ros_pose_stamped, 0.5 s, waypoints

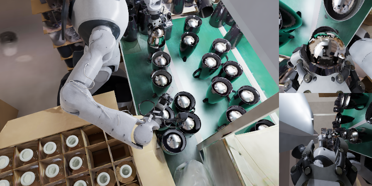R 305 -457 405, 60 80 0, 0 0 -100, 68. L 315 54 255, 14 -27 -95, -87 -49 1, 104. Camera 129 -823 1147, 4 45 -89, 100 -8 0
right_pose: {position: {x: 0.3049, y: -0.4568, z: 0.4049}, orientation: {x: -0.671, y: 0.224, z: -0.225, w: 0.670}}
right_gripper: {position: 0.0683}
left_pose: {position: {x: 0.3146, y: 0.0543, z: 0.2553}, orientation: {x: 0.853, y: -0.500, z: 0.129, w: 0.080}}
left_gripper: {position: 0.1043}

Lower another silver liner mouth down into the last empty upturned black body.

right_pose: {position: {x: 0.3049, y: -0.4566, z: 0.4053}, orientation: {x: -0.671, y: 0.224, z: -0.224, w: 0.670}}
right_gripper: {position: 0.0684}
left_pose: {position: {x: 0.3172, y: 0.0558, z: 0.2458}, orientation: {x: 0.856, y: -0.496, z: 0.127, w: 0.078}}
left_gripper: {position: 0.0637}
